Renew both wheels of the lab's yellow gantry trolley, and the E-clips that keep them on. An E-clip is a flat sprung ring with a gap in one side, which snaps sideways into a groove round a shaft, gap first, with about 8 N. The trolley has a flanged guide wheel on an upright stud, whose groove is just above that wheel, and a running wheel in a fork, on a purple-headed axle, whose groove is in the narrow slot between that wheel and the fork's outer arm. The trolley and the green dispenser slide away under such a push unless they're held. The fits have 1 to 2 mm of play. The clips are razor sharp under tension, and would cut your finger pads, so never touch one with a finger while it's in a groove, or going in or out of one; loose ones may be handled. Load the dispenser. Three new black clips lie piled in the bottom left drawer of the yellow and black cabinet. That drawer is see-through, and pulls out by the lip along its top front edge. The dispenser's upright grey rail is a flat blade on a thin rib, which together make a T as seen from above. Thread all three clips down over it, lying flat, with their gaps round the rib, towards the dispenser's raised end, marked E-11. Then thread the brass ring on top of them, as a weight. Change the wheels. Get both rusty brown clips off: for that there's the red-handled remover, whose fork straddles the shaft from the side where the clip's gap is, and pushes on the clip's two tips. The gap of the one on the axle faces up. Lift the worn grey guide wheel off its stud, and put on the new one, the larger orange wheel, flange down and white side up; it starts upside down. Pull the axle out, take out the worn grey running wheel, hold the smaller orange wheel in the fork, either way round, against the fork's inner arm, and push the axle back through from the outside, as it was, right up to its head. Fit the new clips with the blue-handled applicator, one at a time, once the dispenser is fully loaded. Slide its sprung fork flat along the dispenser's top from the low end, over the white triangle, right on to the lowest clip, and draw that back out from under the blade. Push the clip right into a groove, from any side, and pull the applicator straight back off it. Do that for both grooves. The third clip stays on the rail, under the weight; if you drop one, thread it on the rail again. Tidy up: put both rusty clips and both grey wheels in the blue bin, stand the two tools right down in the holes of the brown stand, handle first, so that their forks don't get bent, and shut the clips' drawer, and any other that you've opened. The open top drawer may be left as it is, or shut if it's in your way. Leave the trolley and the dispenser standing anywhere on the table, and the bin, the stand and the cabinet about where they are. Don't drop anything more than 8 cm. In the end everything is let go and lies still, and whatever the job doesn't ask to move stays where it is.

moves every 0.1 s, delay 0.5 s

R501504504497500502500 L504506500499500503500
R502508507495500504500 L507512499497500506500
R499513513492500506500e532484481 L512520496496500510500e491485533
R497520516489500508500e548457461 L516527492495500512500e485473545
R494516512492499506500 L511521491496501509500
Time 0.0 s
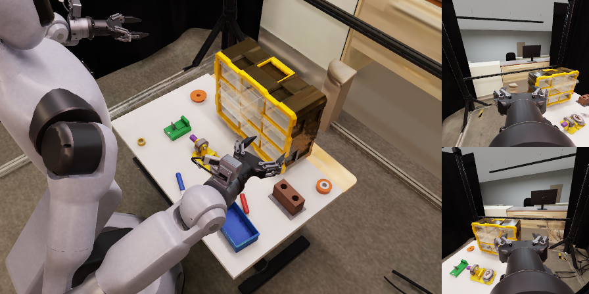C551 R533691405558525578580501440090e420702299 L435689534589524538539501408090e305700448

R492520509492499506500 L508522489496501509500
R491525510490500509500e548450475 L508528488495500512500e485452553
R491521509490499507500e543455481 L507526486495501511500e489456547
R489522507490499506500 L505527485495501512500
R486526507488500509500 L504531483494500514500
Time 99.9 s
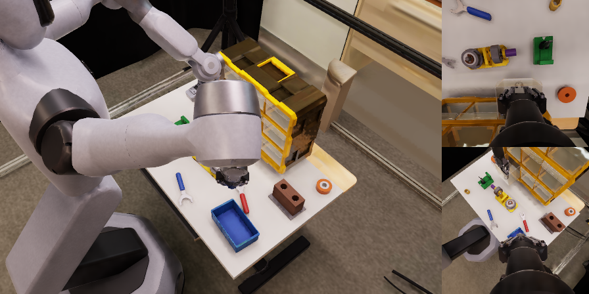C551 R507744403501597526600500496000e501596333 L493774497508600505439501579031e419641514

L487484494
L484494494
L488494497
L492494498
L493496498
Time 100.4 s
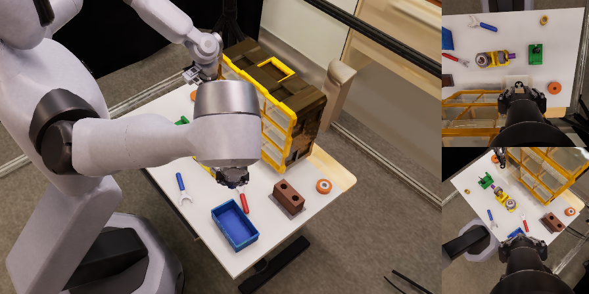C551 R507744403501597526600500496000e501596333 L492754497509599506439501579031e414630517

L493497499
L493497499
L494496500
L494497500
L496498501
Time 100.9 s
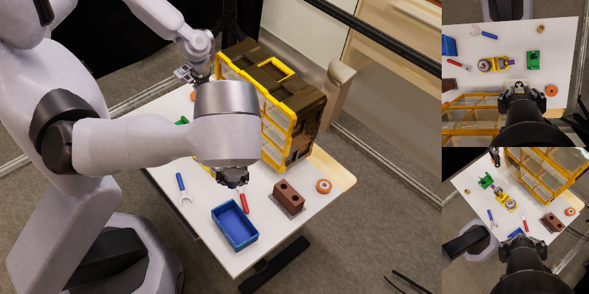C551 R507744403501597526600500496000e501596333 L486752494509599505439501580031e410627519

L499498501
L501497502
L501497502
L501498502
L501498502
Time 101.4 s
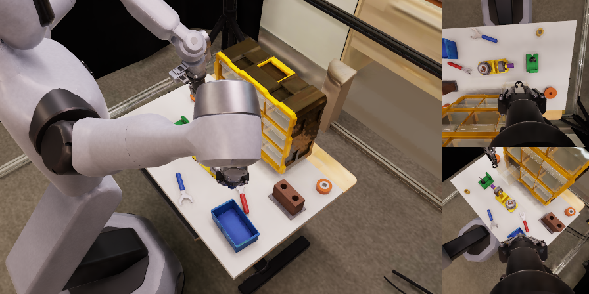C551 R507744403501597526600500496000e501596333 L482752493508600505439501580031e407626520

L501499502
L501499502
L501499502
L501499501
L501499501
L501499501
L501499501
L501499501
L501499501
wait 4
L490499501501501500490
L480499501501503500490
L468501500500504500490
L464503498499504500490
L469503497499503501490
L469504497499503501490
L468506498499503500490
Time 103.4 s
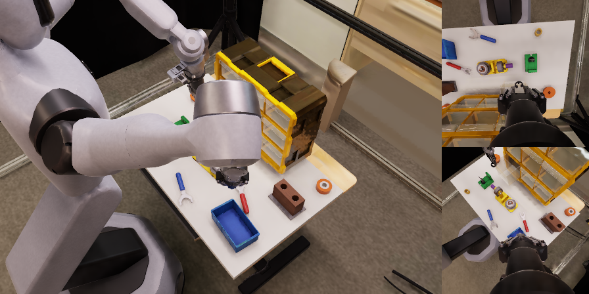C551 R507744403501597526600500496000e501596333 L479751494509599507441500581031e404625521

L466508498499503500490
L479505497
L486508497
L489511499500502500490
L485514498
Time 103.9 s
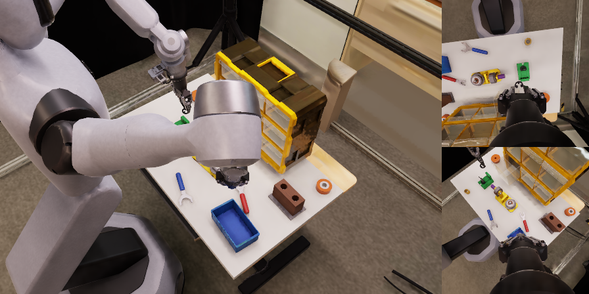C551 R507744403501597526600500496000e501596333 L463753495509599506446500584031e394623525

L487512496
L491508497499501500490
L494508497
L496509497
L497509497
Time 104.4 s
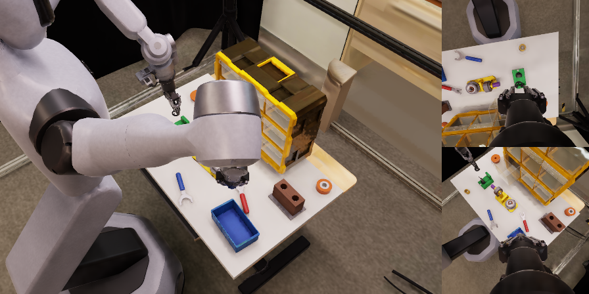C551 R507744403501597526600500496000e501596333 L456757495510599507449499586031e388625527

L498509498
L498509498
L498507498
L499504499
L499502499
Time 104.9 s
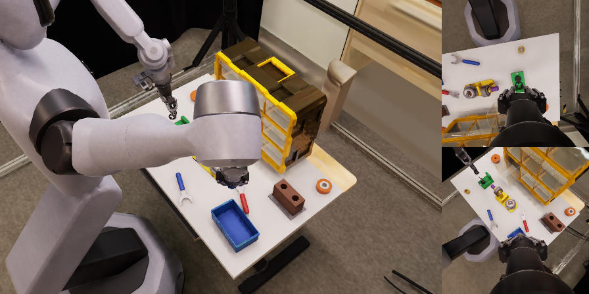C551 R507744403501597526600500496000e501596333 L454760495510599506449500586031e387627528

L498501498
L498501498
L498502498
L498502498
L498501498
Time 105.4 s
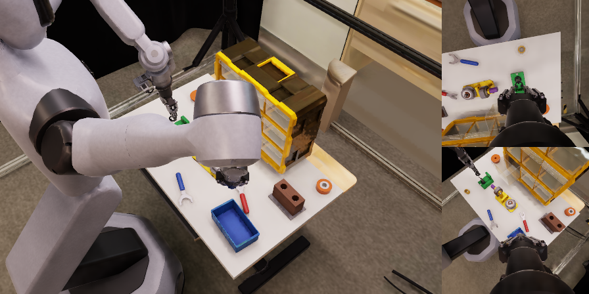C551 R507744403501597526600500496000e501596333 L454762495510599506449500586031e388628528

L498501498
L499501498
L499501498
L499501498
L499501498
L498501498
L498504498
L499507498
L499509499
L499508500
L498505500
L499502500
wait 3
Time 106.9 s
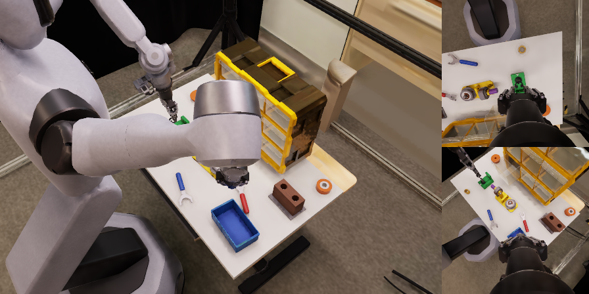C551 R507744403501597526600500496000e501596333 L454765494510599506449500586031e389629528

hold
hold
hold
hold
L500501499
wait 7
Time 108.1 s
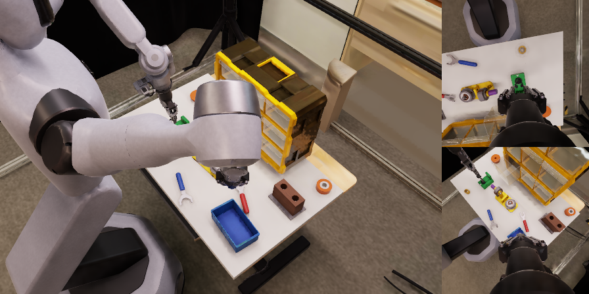C551 R507744403501597526600500496000e501596333 L453766494510599506449500586031e390630528

hold
L500503500
L500505500
L499507500
L499508500
L499505500
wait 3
L500506500501500499490
L500510500502500498490
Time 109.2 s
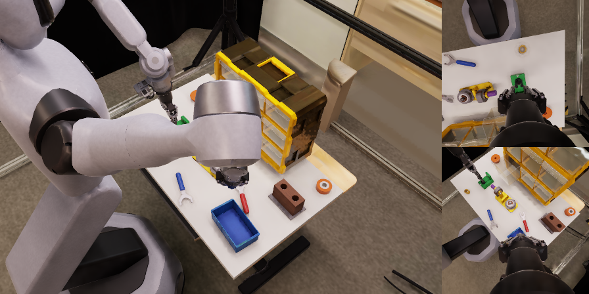C551 R507744403501597526600500496000e501596333 L453769494510599506449500586031e391632528

L498512500
L499507499500500499490
L500506500501500499490
L499507500501500499490
L498508500501500499490
L499508500501500498490
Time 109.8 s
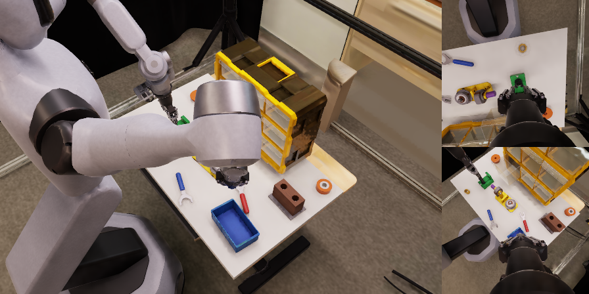C551 R507744403501597526600500496000e501596333 L453772494512599507449500586031e391634528

L499506500
L498503499
hold
hold
hold
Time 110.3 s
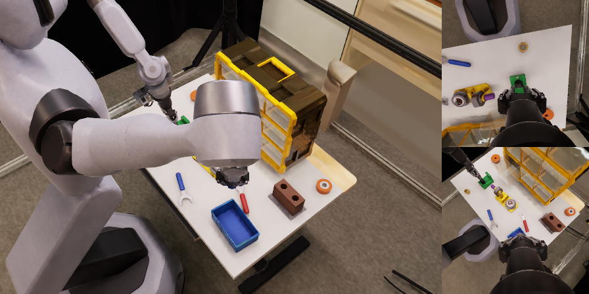C551 R507744403501597526600500496000e501596333 L454775494515598509449500586031e392636527

R497491505502501500500 L500500500501500500514
R494483510504502500500 L500500500501500500512
R489482520505502499500 L499494499500500500510
R485486527505502499500 L499488500
R484489527505501500500 L500486501
R484495527505501500500 L501481500
R483500531505501500500 L501475500
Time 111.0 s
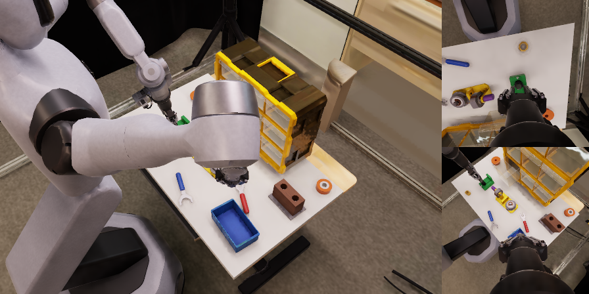C551 R506740405502596529600500494000e501596332 L454776494515598510449499586040e392636528

R480501533505501500500 L503471500
R487501520e509510508 L502482500
R487504519502500500500e511512511 L491486496499499502506
R486507527503501500500 L478485492498497504506
R482508533505501500500 L476481490497497503500
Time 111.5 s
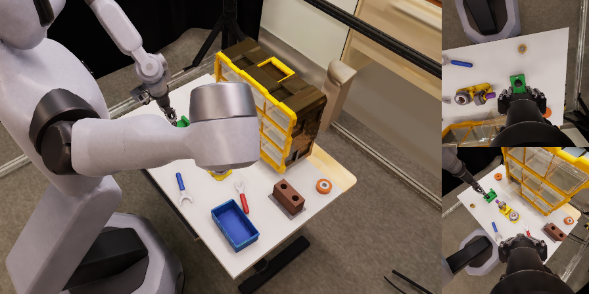C551 R500736419504593537600499490000e502597334 L453768494515598510449499586041e389632528

R489505519503501500500 L485488493
R489507518502501501500 L483497492499499502500
R489510527503501500500 L473501489498498503500
R486513532504501500500 L466502486497497504500
R491508519e508516517 L479501492499498502500
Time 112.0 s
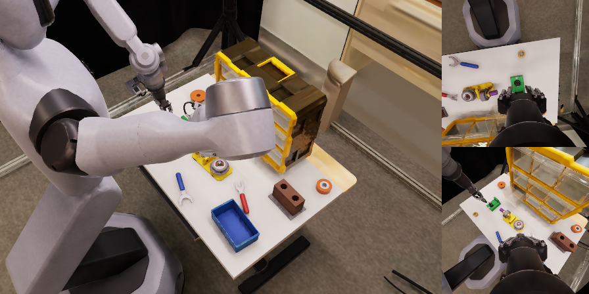C551 R493738433507590543599499488000e508603343 L446760491511599507446500584047e383628529

R491510518502501500500e508517517 L482505492499498502500
R491513526503501499500 L476509490498498503500
R487516531504501500500 L468513487497497504500
R493510519 L480508491498498502500
R493512518502501500500 L487510494498499502500
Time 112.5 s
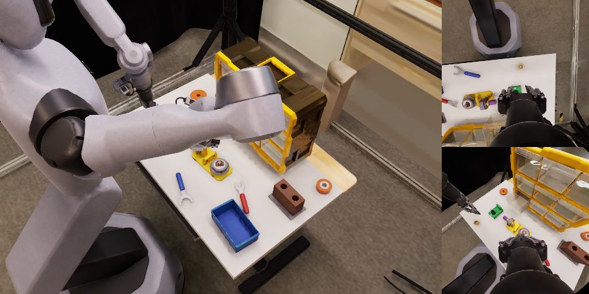C551 R488742444507588547599500486000e513610357 L435760486507600504444500583047e377627530

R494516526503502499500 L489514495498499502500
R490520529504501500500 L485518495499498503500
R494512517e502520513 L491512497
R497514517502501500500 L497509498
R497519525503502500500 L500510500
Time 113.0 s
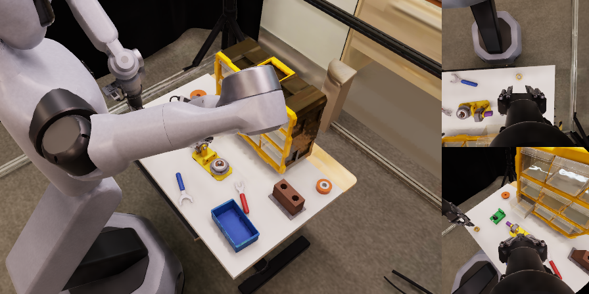C551 R484748456510585552599499484000e516619368 L426764482503600501441501581047e374630530

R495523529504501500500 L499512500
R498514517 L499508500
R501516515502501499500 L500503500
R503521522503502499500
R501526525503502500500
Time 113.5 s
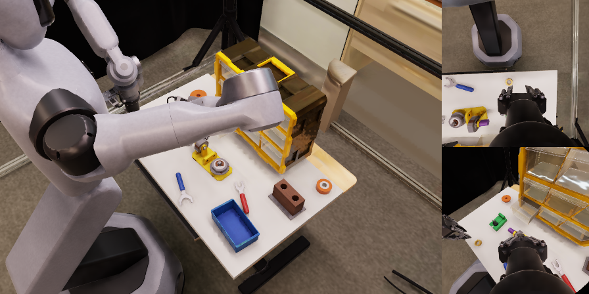C551 R481757468511582556598500481000e516629379 L422771481500600500439500580047e376634530

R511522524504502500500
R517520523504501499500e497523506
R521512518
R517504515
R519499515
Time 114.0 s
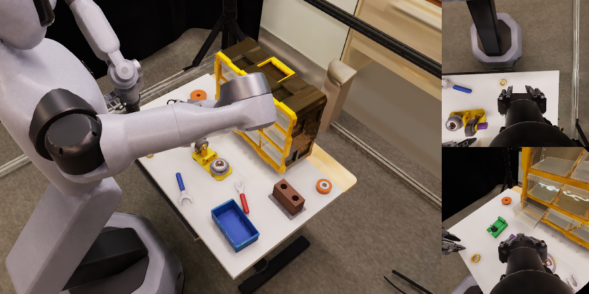C551 R481767479513579560598500479000e515640387 L421773481500600500439500579047e377635530

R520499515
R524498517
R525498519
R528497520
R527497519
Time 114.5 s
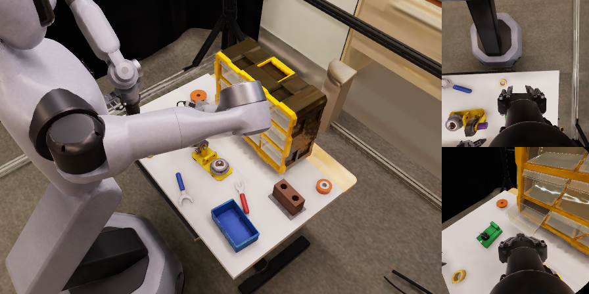C551 R488772487513577563598500479000e514647391 L422773481500600500439500579047e377635530

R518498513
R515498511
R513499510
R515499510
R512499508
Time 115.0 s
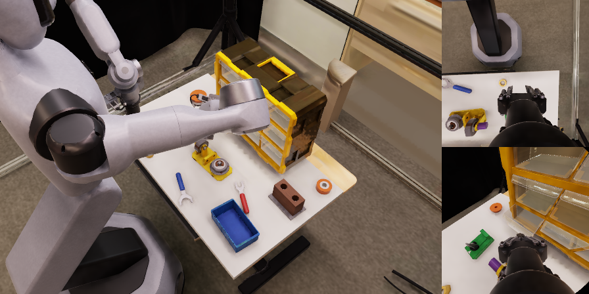C551 R498772495513577562598501479000e513647392 L422773481500600500439500579047e377635530

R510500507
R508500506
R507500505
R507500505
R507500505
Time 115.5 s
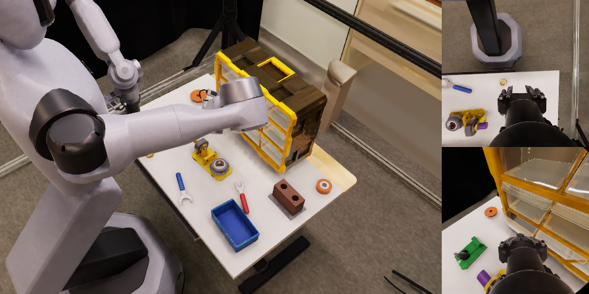C551 R505772500513577563598500479000e512647394 L422773481500600500439500579047e377635530

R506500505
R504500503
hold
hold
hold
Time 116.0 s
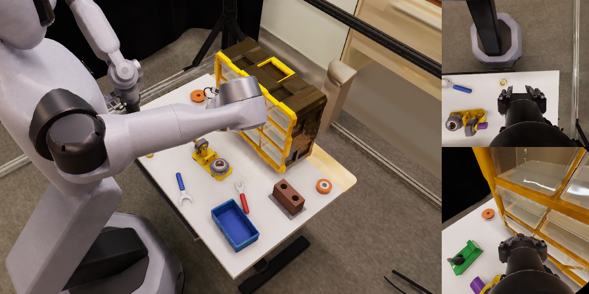C551 R509772503514577563598500479000e512648395 L422773481500600500439500579047e377635530

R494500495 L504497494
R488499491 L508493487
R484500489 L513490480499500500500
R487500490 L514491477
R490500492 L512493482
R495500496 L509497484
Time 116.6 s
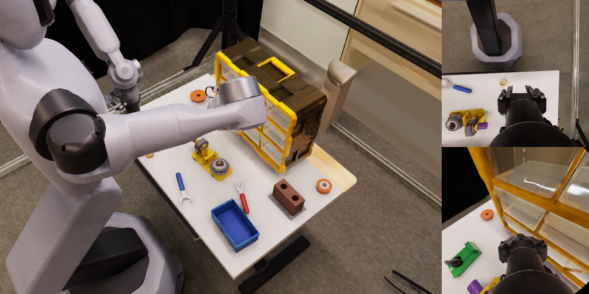C551 R509772503514576563598500478000e512648395 L422772480500600500439500579047e379635530

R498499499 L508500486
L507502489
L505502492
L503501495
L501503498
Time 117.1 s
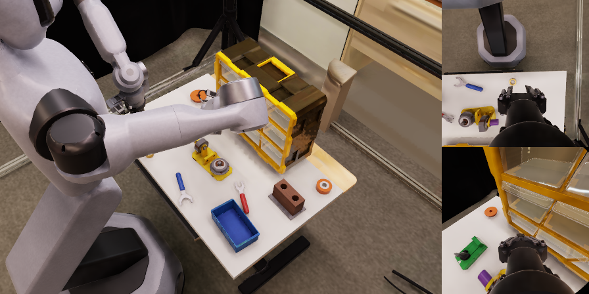C551 R503772499514577563598500478000e512648394 L428769471500600499439501579047e387636529

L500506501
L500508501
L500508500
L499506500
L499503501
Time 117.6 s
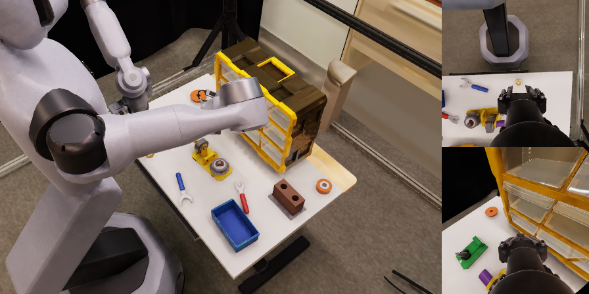C551 R503772499514577563598500479000e512647394 L431770467500600499439501579047e392638528

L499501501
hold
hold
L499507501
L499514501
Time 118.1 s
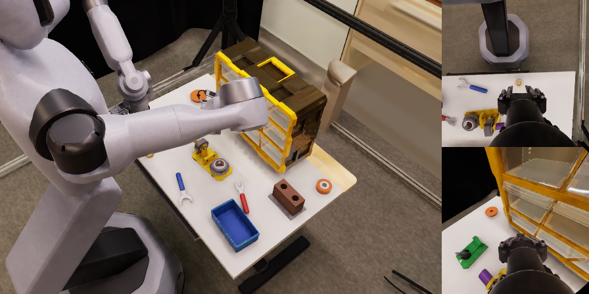C551 R503772499514577563598500479000e512647394 L431773466500600499439501579047e394641527

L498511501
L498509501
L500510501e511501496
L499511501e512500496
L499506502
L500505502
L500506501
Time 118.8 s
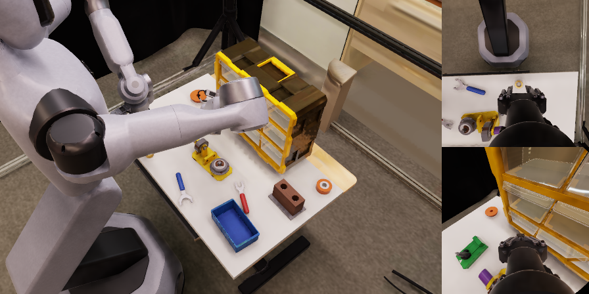C551 R503772499514577563598500479000e512647394 L431777467500600499439501579047e395643527

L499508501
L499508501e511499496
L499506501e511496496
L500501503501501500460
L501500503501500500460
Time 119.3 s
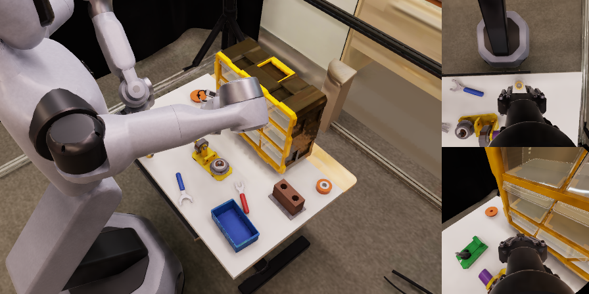C551 R503772499514577563598500479000e512647394 L431781467500600499439501579047e399643525

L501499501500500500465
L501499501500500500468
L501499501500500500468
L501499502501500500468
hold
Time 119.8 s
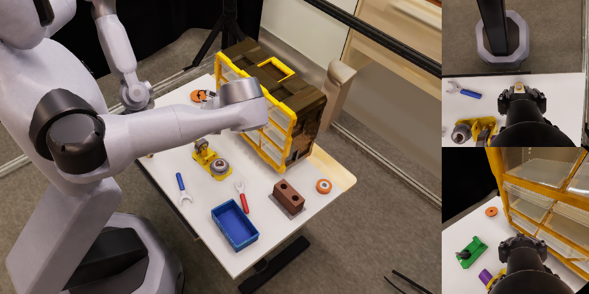C551 R503772499514577563598500479000e512647394 L430783466500600499439501579034e401643524

hold
hold
hold
hold
hold
hold
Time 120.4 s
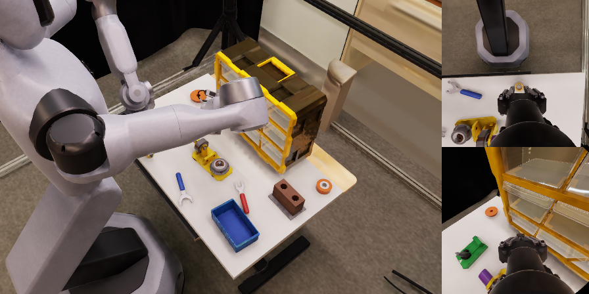C551 R503772499514577563598500479000e513647393 L430783467500600500439500579033e401643524

hold
R501497490497499501500 L500492500
R501494480495498501500 L500483500
R502491472495499501500 L502476501
R499491467495498501500 L503473502499501500490
R499492467495498501500 L504474502
R499491468496498501500 L509475509500502499490
R499490466496498501500 L513475514500504499490
R499490464495498501500 L517475519500503499490
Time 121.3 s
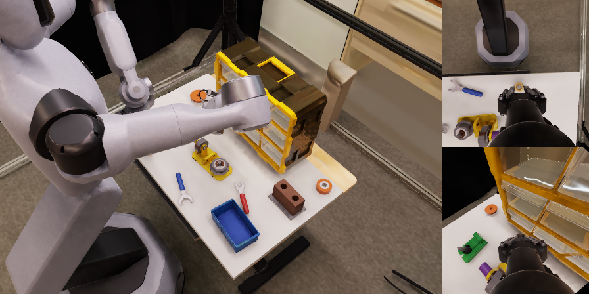C551 R504770492512580559598500480000e514642390 L431777467499600500439499579033e400639525

R498493478497499501500e503492481 L512484513
R499493478498499500500e503494479 L514487516501501499490
R498492471497498501500 L515485520500502500490
R499490465496498501500 L521482526500502500490
R500493478 L515489517
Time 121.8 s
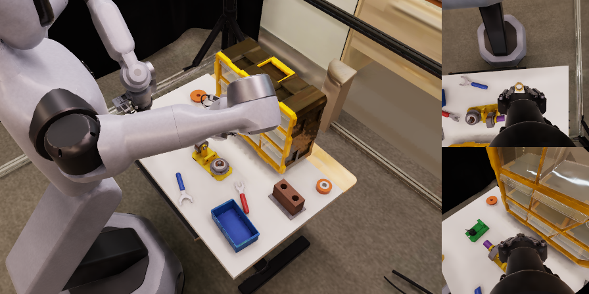C551 R505765475510585553599499483000e517633379 L435764472499600499443500582033e394629526

R499494477498499501500 L517493517500502499490
R499492470496499501500 L518493521500503499490
R501490465496499500500 L524491528501502499490
R499492478 L516494518
R499494476497499501500 L512503513500501499490
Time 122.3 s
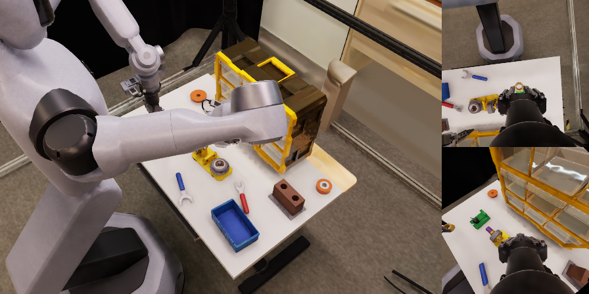C551 R505761462508587549599499485000e518627367 L442757481499600500445500584033e391622526

R499491470496498501500 L510510511499503499490
R501490465496499501500e494490466 L510513514500503500490
R500494478e496496476 L505509509
R499493478498499501500 L502509503
R499491470497498500500 L499512500
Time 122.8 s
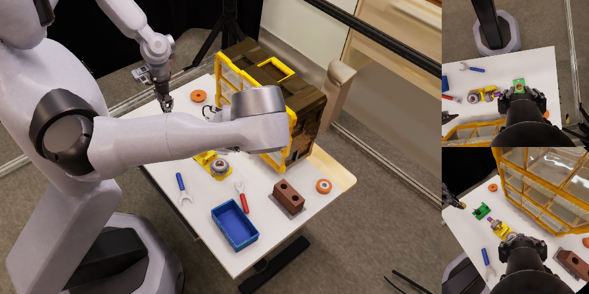C551 R505757448506589545599499487000e516621357 L450755490500600500449500586033e391620526

R501490465496499500500 L498514499
R499493478 L499510500
R501493478498499501500 L499505500
R500492469496498501500
R501490466496499501500 L499501499
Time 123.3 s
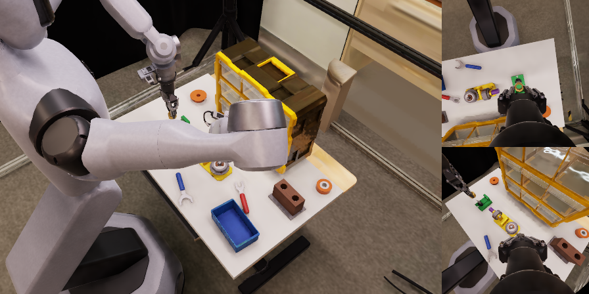C551 R507752433505592540599499490000e514616344 L453760494500600500452500588033e393623526

R500493479 L499501499
R501494481498500500500 L499501499
R500494479497499500500e491485495 L499501499
R500494481497499501500e492482500
R501495484497499500500
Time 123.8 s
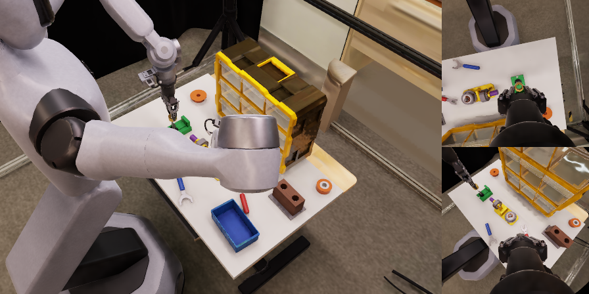C551 R507748418503594534600500492000e509611332 L452762494500600500452500588033e394624526

R501497487
R499498492499499501500
R499499493498499501500e498487510
R502498493e498484513
R502498491497499500500
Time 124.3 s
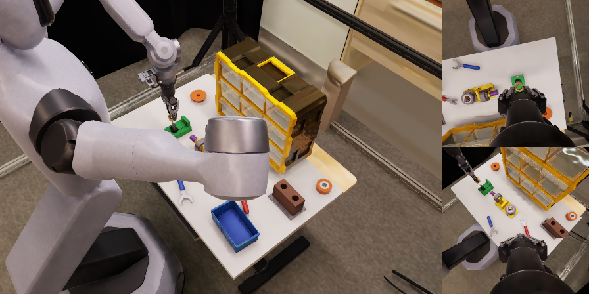C551 R507745409502595530600500494000e504606327 L452762494500600500452500588033e394624526

R500498491497499501500
R500498493
R501499494498500500500
R500499497e499492509
Re500493508
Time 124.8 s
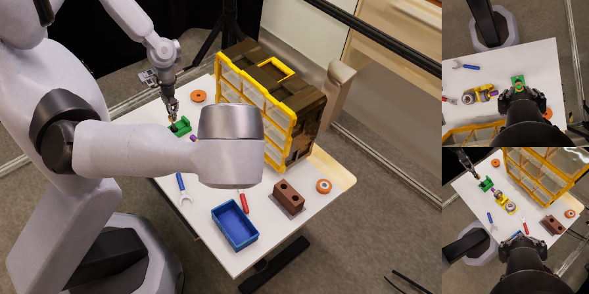C551 R507744405501596528600500495000e502601329 L452762494500600500452500588033e394625526

hold
hold
hold
hold
hold
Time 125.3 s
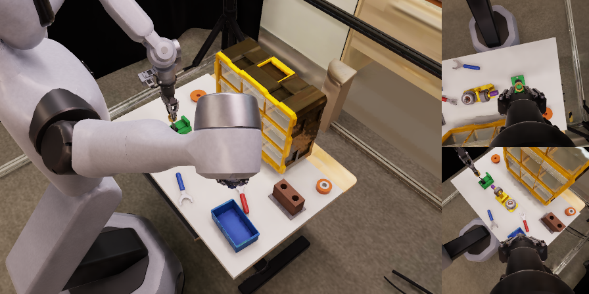C551 R507744403501597526600500496000e501599330 L452762494500600500452500588033e394625526

hold
L500503500
L500506500499502500490
L500508501
L500507501500501501490
L500504500
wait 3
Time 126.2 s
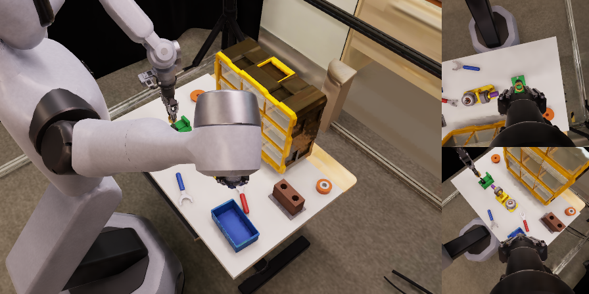C551 R507744403501597526600501496000e501598331 L452764493500600499453501588033e394626526

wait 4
L500506500
L500512500
L500509500
L500509501
L501510501
L500510501
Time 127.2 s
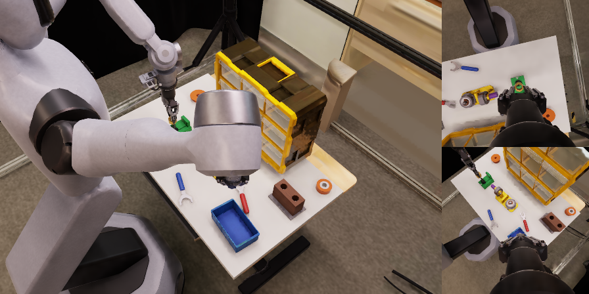C551 R507744403501597526600501496000e501598331 L452766493499600499454501589033e396627525

L500506501
L500505501
L500506500
L500507500
L500508500
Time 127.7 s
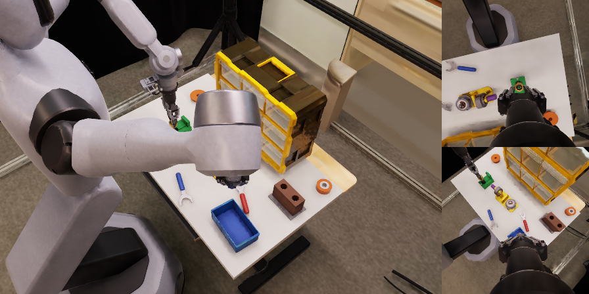C551 R507744403501597526600501496000e501598331 L452771493499600499454501589033e397630525

L500505501
L500502501
hold
hold
hold
